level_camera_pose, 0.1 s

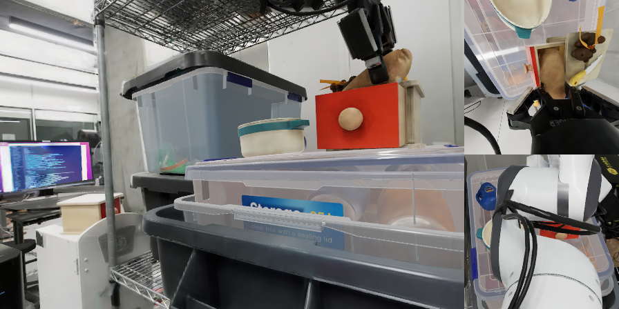R 235 -104 381, 34 93 15, 68 -35 64, 48. Camera 269, 0 2 100, 100 5 0
R559474345534593515568465564048

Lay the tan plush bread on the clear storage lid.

R556471339535592516568463564020
